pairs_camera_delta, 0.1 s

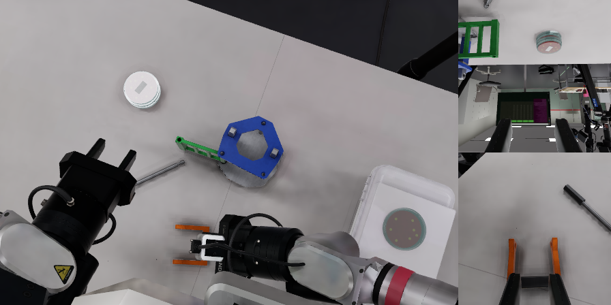R -36 173 997, -76 3 65, 9 -98 15, 27. L -186 -1 874, 29 -68 67, -94 -35 6, 42. Camera 1067, 0 -16 -99

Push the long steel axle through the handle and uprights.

R: position x=+10 y=+5 z=+6 rotation rx=+0.0 ry=+1.3 rz=-2.2 grip=+1 | L: position x=+0 y=+0 z=+0 grip=-1
